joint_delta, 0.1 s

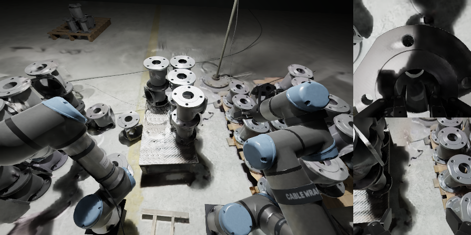R joints -71 -52 -111 -78 82 16, 369 -356 626, 48 2 -88, 2 -100 -2, 87. L joints -36 -111 -121 -39 91 -118, 392 620 183, -2 -1 -100, 15 99 -1, 31. Camera -52 -43 1112, 64 1 -77, 5 -100 3

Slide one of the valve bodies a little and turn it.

L478477547489493215502
